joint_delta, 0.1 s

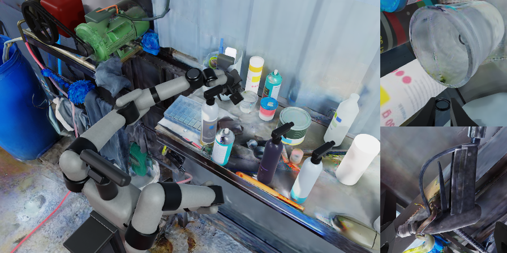R joints -56 15 -123 -109 -133 -11 -99, 299 48 -274, 96 19 -19, -26 64 -72, 75. L joints -87 2 -44 -50 -24 -2 -60, 665 -87 111, 61 -32 -72, -54 50 -68, 11. Camera -299 -523 1053, 54 38 -75, 58 -81 0

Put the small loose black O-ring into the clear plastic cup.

R500500500500500500500501 L523349685639332532468494
